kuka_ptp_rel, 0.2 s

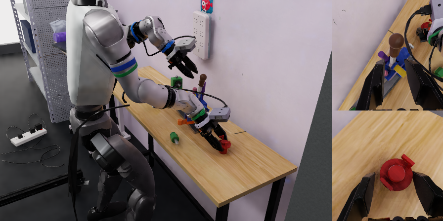R joints -31 -5 11 45 49 4 -50, 338 -187 30, 53 -47 -71, -67 -74 -2, 54. L joints -48 26 -35 -22 -62 74 29, 307 -2 204, 60 -42 -68, -71 -67 -22, 28. Camera -87 -875 585, 28 83 -48, 95 -32 0

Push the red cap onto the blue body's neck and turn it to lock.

R: PTP_REL {A1 0.31, A2 -0.31, A3 -0.04, A4 -0.85, A5 0.24, A6 0.81, A7 0.00}
R: GRIP(49.0)
L: GRIP(27.7)
